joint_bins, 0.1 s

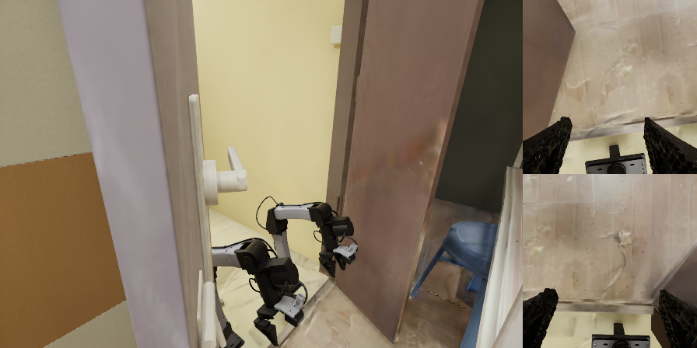R joints 15 77 99 -85 7 12, 268 -156 424, 46 1 -89, 1 -100 0, 94. L joints 3 74 93 -85 6 10, 260 209 402, 40 -8 -91, -15 -99 2, 68. Camera 581 -607 1107, -63 70 -34, 74 67 0

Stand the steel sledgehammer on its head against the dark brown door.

128 128 128 128 128 128 255 107 120 118 126 127 126 184
